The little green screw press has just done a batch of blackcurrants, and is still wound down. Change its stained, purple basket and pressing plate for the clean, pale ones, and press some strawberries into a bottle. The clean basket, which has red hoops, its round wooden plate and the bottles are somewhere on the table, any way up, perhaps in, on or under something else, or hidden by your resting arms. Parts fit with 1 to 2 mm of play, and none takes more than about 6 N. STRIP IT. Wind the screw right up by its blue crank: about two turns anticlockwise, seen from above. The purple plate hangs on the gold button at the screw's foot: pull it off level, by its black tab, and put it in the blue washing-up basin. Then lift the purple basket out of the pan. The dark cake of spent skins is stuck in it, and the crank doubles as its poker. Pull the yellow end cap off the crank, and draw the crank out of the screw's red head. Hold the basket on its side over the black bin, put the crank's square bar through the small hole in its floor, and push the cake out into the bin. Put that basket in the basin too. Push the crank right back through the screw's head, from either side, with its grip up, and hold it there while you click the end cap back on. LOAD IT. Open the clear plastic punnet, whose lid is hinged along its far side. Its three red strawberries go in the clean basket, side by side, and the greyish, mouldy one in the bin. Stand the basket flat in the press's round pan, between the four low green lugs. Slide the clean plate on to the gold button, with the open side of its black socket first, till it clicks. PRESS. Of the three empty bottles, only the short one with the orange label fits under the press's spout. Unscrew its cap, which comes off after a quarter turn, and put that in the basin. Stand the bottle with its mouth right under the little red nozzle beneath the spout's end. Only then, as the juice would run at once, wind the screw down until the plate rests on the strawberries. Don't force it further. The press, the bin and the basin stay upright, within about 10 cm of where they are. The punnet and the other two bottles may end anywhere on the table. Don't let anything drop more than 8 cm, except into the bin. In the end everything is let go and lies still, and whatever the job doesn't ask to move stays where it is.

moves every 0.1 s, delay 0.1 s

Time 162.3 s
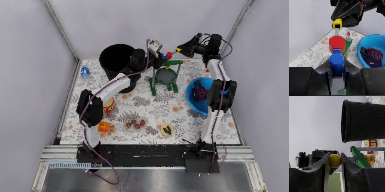C559 R550660431409504541505600501021 L531661410580504560560497420016

R500505502 L503498502
R501504502 L503498502
R501504502 L503498502
R501504502 L503498502
R500504502 L503498502
R500504502 L503497502
R501504502 L503497502
R499505502 L503498502
R498505502499499501490 L503498502
R498505501 L503498502
R497505501 L504498502
R497505500 L503498502
R497504500 L503498502
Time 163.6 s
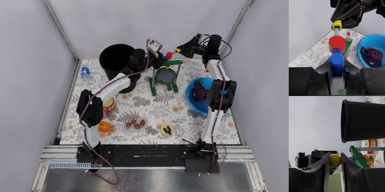C559 R549661430409504540505600500021 L531661410580504560560497420016

R497503500 L503498502
R497501500 L503498502
R496500499 L503498502
R496500498 L503497502
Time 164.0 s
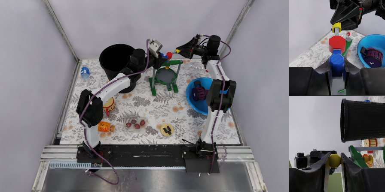C559 R549662430408504540504600499021 L531661410580504560560497420016

R497499498 L503498502
R497496498 L503498502
R497493498 L503498502
R497493498 L503497502
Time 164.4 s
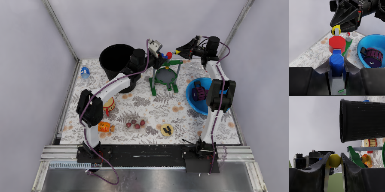C559 R548663430409505540504600498021 L531661410580504560560497420016

R497493498 L503498502
R498493498 L503498502
R498494497 L503498502
R498495497 L503498502
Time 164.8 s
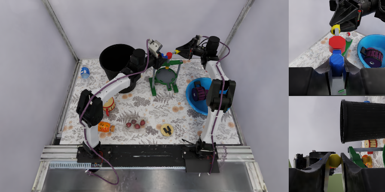C559 R548663431409504541504600499021 L531661410580504560560497420016

R499496498 L503498502
R499497498 L503498502
R499497498 L503498502
R499497498 L503498502
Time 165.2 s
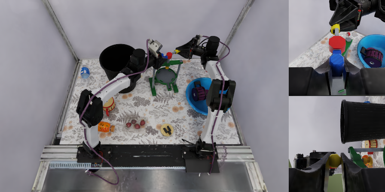C559 R548662431409504541504600499021 L531661410580504560560497420016

R499497498 L503498502
R499498498 L503498502
R499497498 L503498502
R499498498 L504498502
R499498498 L503498502
R499498498 L503497502
R499498498 L503497502
R499498498 L503497502
R500497498 L503498502
R500497497 L503498502
R500496497 L503498502
R500496497 L503498502
R500496497 L503498502
R501496496 L503498502
R501496496 L503498502
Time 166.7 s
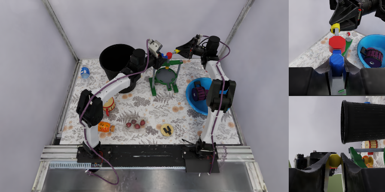C559 R548662431409504542504600499021 L531661410580504560560497420016

R500497496 L503498502
R500497496 L503497502
R500498496 L503498502
R500498496 L503498502
R500498496 L503498502
R500498497 L503497502
R500500498 L503498502
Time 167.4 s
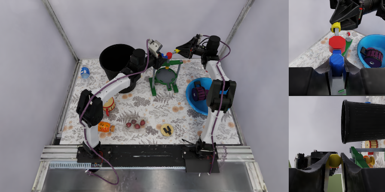C559 R548660429409503541504600501021 L531661410580504560560497420016

R502503501 L503498502
R502503501 L503497502
R502502502 L503497502
R502502502 L503498502
